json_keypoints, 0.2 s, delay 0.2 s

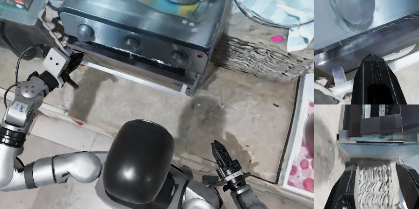R 161 -156 129, 72 70 -6, 3 4 100, 43. L 253 274 252, 90 -29 -33, -36 -92 -16, 0. Camera -3 -33 950, 27 9 -96, 32 -95 0
{"right": {"points": [75.5, -239.7, 135.4, 160.4, -157.7, 96.9, 162.6, -154.9, 160.3]}, "left": {"points": [145.3, 309.3, 291.6, 249.4, 265.1, 250.2, 256.5, 283.5, 253.4]}}

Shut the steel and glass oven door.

{"right": {"points": [75.3, -239.7, 135.3, 160.2, -157.8, 96.4, 162.5, -154.9, 160.6]}, "left": {"points": [134.8, 314.5, 309.2, 240.1, 273.0, 268.1, 246.8, 291.5, 271.4]}}
